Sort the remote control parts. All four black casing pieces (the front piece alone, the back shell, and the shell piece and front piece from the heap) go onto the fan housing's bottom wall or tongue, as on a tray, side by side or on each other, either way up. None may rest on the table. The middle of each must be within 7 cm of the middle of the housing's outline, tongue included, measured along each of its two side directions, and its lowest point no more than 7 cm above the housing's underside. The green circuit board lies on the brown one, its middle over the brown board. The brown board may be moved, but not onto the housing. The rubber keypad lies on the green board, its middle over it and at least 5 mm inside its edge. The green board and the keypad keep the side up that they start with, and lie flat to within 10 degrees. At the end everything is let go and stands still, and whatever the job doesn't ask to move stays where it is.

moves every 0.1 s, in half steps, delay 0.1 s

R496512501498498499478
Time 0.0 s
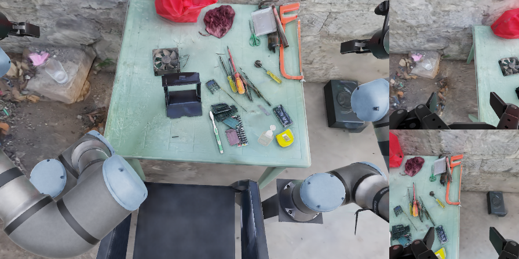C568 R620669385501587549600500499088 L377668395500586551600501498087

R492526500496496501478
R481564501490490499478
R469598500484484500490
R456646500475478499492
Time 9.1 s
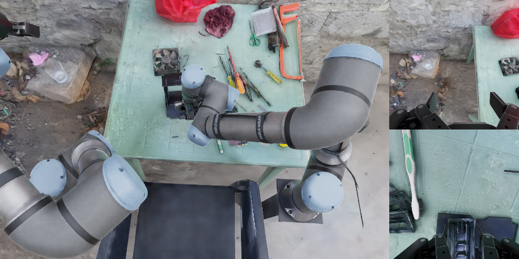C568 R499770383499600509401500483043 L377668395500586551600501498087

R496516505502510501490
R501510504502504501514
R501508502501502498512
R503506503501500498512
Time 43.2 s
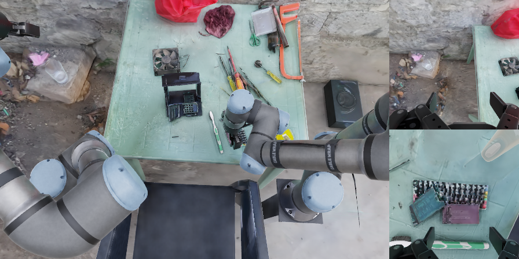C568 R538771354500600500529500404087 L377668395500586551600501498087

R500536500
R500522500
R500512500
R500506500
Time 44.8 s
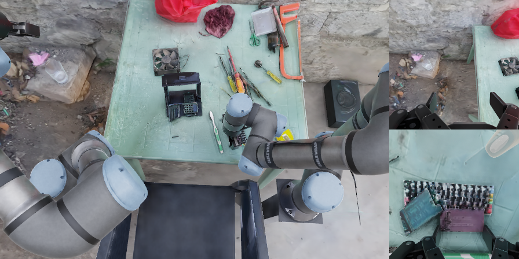C568 R538776354500600500528499404070 L377668395500586551600501498087

R498446501
R498448501
R498464501
R498476501
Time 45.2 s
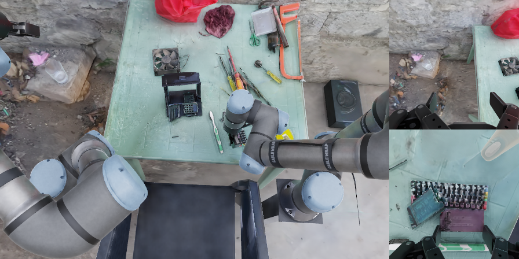C568 R538770354500600499528499404070 L377668395500586551600501498087

R498486499
R498492499
R498494499
R498496499
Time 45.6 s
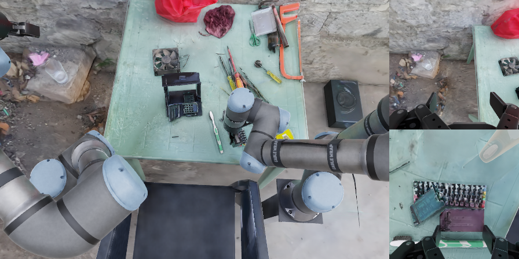C568 R538768354501600499528499404070 L377668395500586551600501498087

R498498501
R498498499
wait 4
R487500501
R474498503501502496490
R434496505502508492490
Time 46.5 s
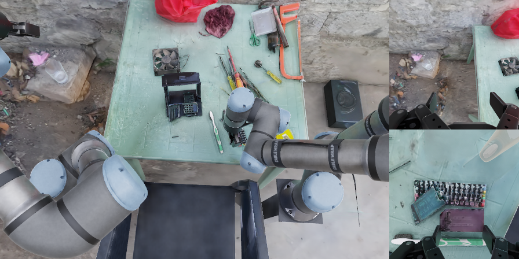C568 R537768354500600499528500404070 L377668395500586551600501498087

R401494506504512486490
R362498510507518481490
R335502513508520477490
R340518510506520479490
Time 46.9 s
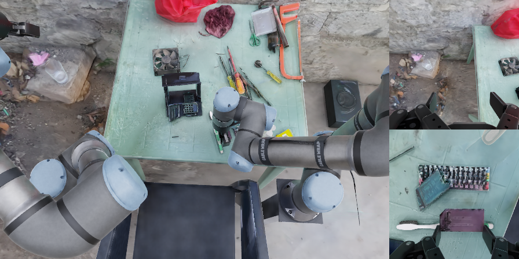C568 R526767354505600500524499403070 L377668395500586551600501498087

R352530509505518481490
R393542506504514485490
R426548505503510490490
R458546503502506494490
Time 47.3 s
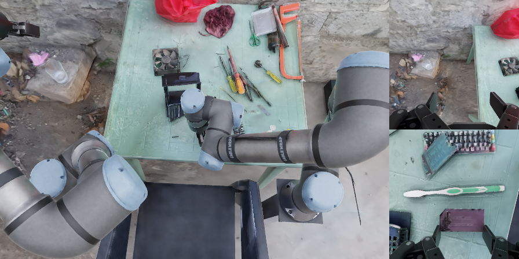C568 R509770355512599501517499401070 L377668395500586551600501498087

R479542502
R491532504
R497524503
R499516504502500499514
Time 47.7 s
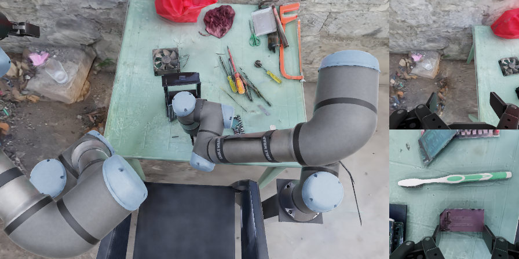C568 R505775355514599501515499401070 L377668395500586551600501498087

R501512502502500499514
R501508502502500499514
R503506503502500499514
R503506503502500499506
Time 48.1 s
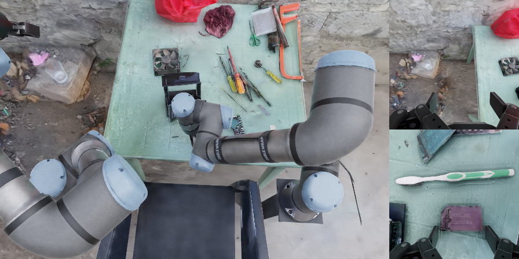C568 R504776355514599502515499401080 L377668395500586551600501498087

R503504503
R503504503
R503502503
hold
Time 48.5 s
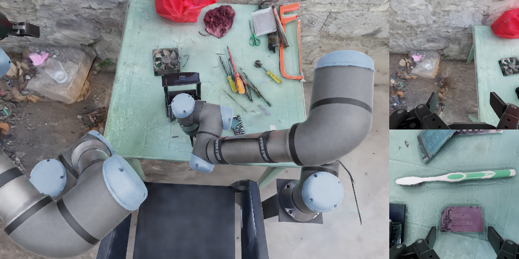C568 R504776355515599502515500401083 L377668395500586551600501498087

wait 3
R500488500
R498476499
R511450505498504501500
R522426510499506502500
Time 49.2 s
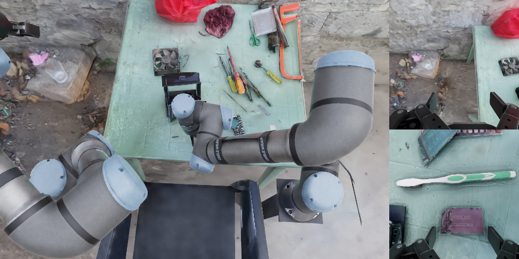C568 R505776356515599503515500401083 L377668395500586551600501498087

R556422524498524506500
R588426535498542508500
R631438552500574515483
R667450564501602519483
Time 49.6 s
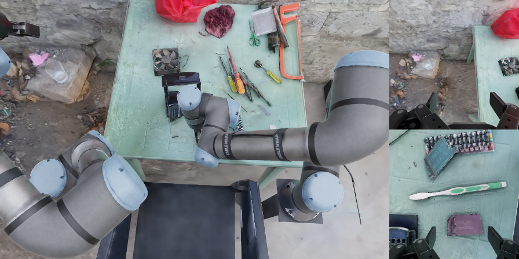C568 R513766359513599501504501400083 L377668395500586551600501498087

R674460569504614522483
R668468567506620524490
R635476552505600520500
R603482539504578516500
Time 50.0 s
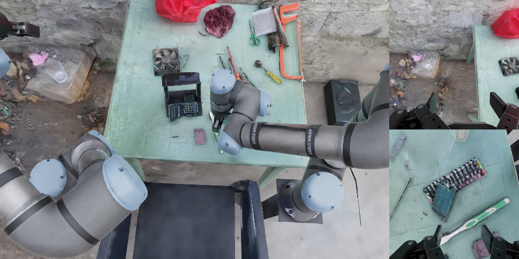C568 R531762367506600499463501407066 L377668395500586551600501498087

R566488522504552509500
R538492513500530506500
R519494505501516504500
R508496502499508502500
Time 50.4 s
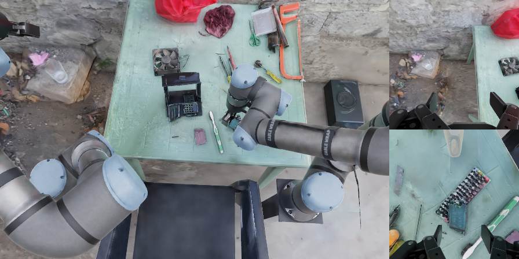C568 R541761371501600500441501419066 L377668395500586551600501498087

hold
hold
hold
hold
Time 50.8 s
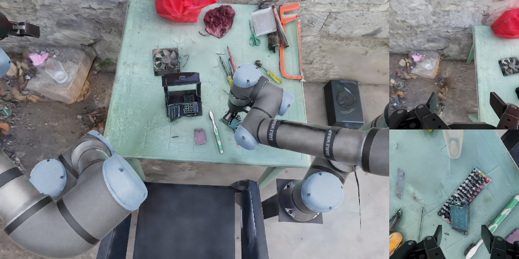C568 R542760371500600500439500421066 L377668395500586551600501498087

hold
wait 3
R500512500510502494500
R502524499518506486500
R502548499521506485500
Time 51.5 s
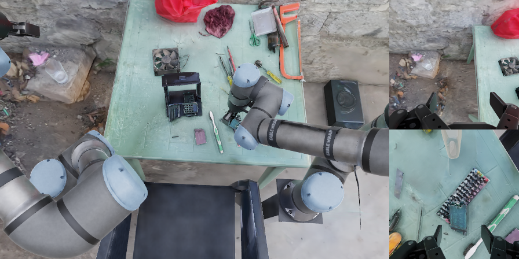C568 R541760371500600500438501421066 L377668395500586551600501498087

R506570500519506484500
R504576501513504489500
R504576501508502494500
R504562501505502495500
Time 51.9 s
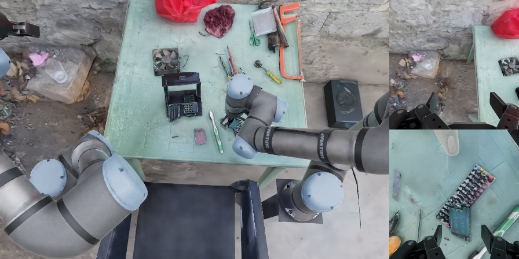C568 R541767370506600508437510423066 L377668395500586551600501498087

R504550501
R506534502
R506522502
R504512501
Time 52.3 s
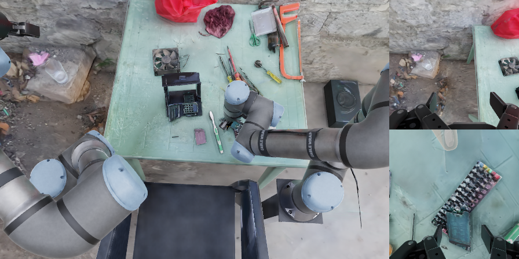C568 R541773370507599509436511424066 L377668395500586551600501498087

R504506501
R504504501500500500461
R503502503500500500461
R501502502500500500461
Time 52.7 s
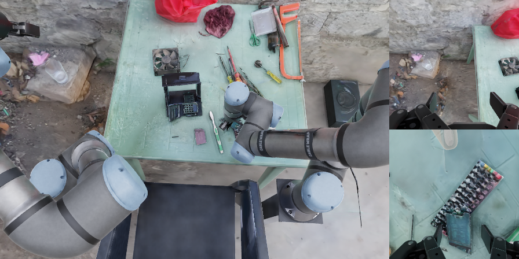C568 R541774371507599509436512424066 L377668395500586551600501498087

hold
R502500501500500500475
R500498500500500500489
R500490500500500500489
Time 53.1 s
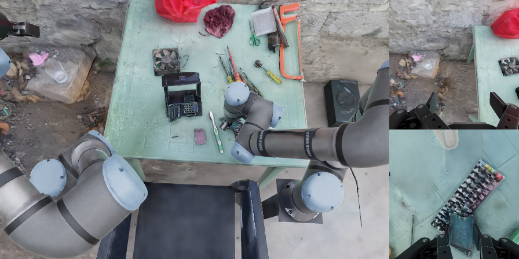C568 R541774371507599509436512424039 L377668395500586551600501498087

R500482500500500500489
R500464500
R498446501
R498444501
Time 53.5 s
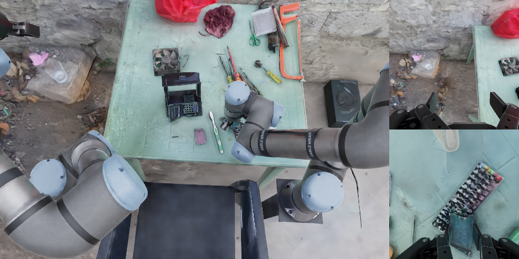C568 R542773371508599509436512424039 L377668395500586551600501498087

R498448501
R498462499
R496476499
R496486499
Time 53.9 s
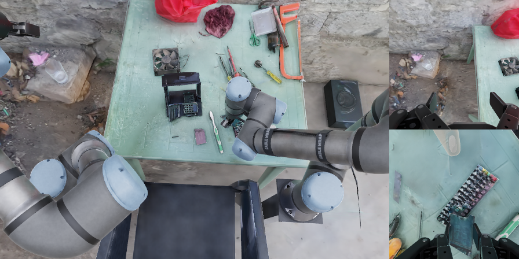C568 R542767371508599509436512424039 L377668395500586551600501498087

R496492501
R496494501
R496496501
R496496501
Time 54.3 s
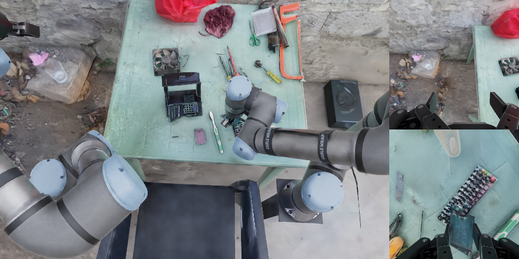C568 R542766371508599509436512424039 L377668395500586551600501498087

hold
hold
hold
hold
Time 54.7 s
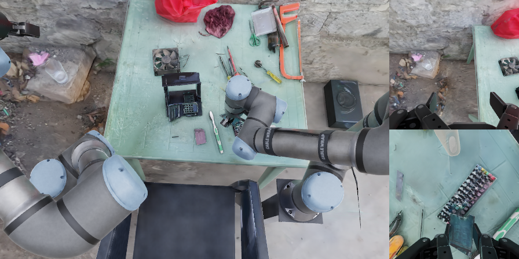C568 R541765371507599509436512424039 L377668395500586551600501498087

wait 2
R496498484500504500490
R492494469499510502490
R472488436497528503490
R453486408496546507490
R407494402495570511490
R369502404496590515490
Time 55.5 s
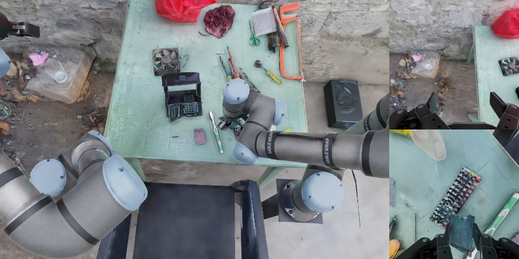C568 R538764365507599508429511431039 L377668395500586551600501498087

R348516425495598517490
R337524445497598518490
R359536463498582516490
R385546475499566512490
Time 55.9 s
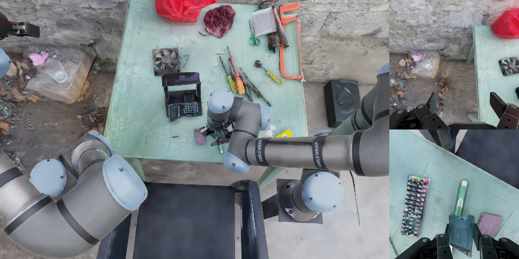C568 R521765356502600506408504462039 L377668395500586551600501498087

R423548485500544508490
R453548489499526504490
R475542493499514502490
R489534495499506502490
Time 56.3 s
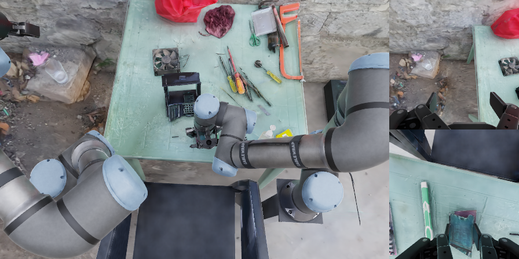C568 R511770354500600505401501483039 L377668395500586551600501498087

R495526496
R499518498
R501514498498500499517
R501510498498500499517
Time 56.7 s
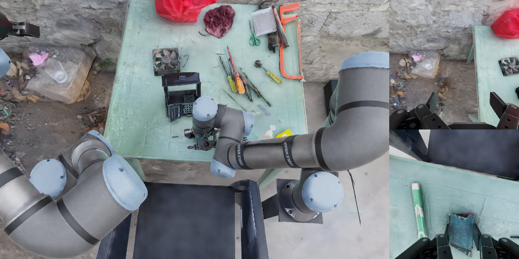C568 R509773354499600506401500485039 L377668395500586551600501498087

R503506497498500499517
R501504498498500499517
R501502498500500500509
R502502499
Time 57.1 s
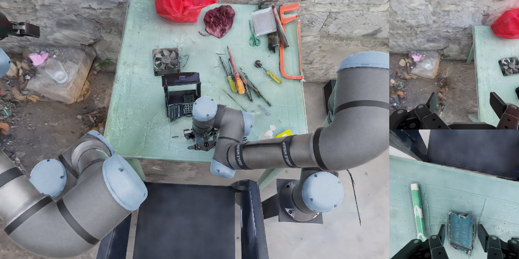C568 R509774353499600505401500485056 L377668395500586551600501498087

hold
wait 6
R498486501
R499476502
R512452503
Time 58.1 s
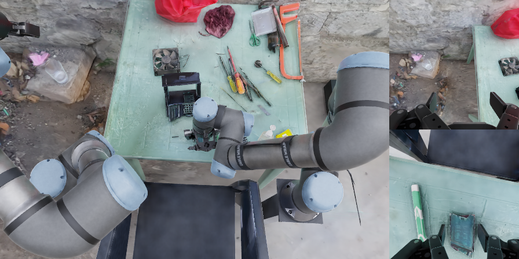C568 R510774353499600505401500485056 L377668395500586551600501498087

R523430508
R562428517498500499500
R596434526
R643448537494498498510
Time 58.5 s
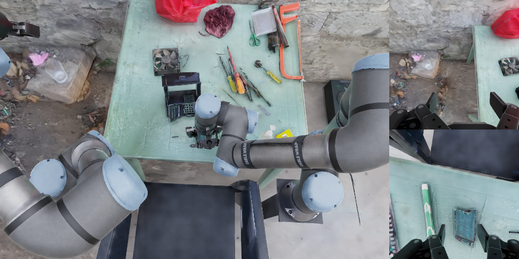C568 R513767354499600505401500485056 L377668395500586551600501498087

R681462543492496498510
R685472543492496498510
R680480539492496500510
R643486529492496500500
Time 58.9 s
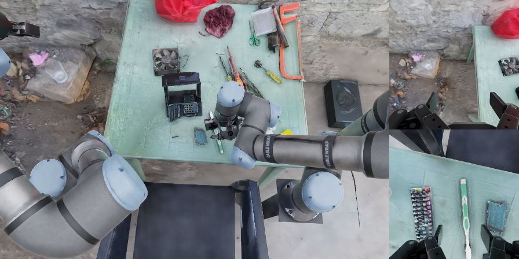C568 R532762359500600503401500484065 L377668395500586551600501498087

R608490521494498500500
R570494511
R540498505
R522500502
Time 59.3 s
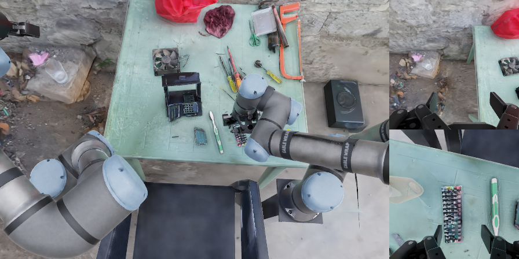C568 R546760362500600501401500483066 L377668395500586551600501498087

R510500501
R504500499
hold
hold
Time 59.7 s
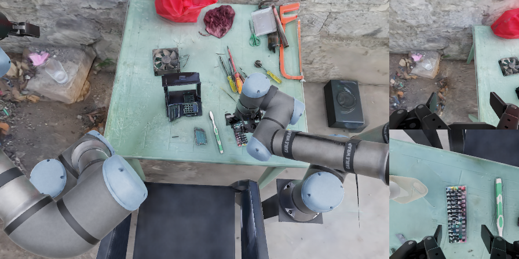C568 R548760363500600500402500483066 L377668395500586551600501498087

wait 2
R502512501500496500500
R504524501500494500500
R504550501500494500500
R504572501
R502580501
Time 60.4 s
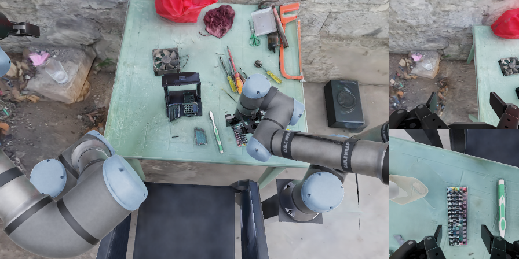C568 R548763363500600500402500481066 L377668395500586551600501498087

R502580501
R502566501
R500552500
R500534500
